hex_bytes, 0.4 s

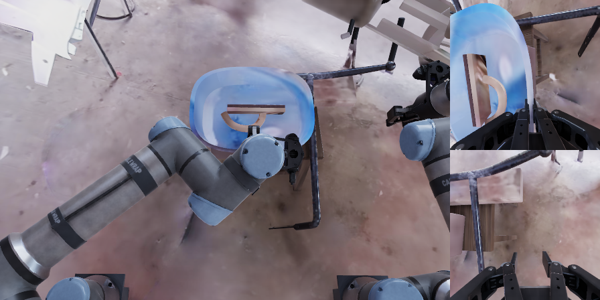R 466 828 453, -16 97 19, 99 16 2, 46. L 60 811 359, 0 90 43, -2 43 -90, 8. Camera 1381, -1 91 41, 100 1 0

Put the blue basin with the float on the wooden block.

8008008008008008007A4801800806800800800FFF
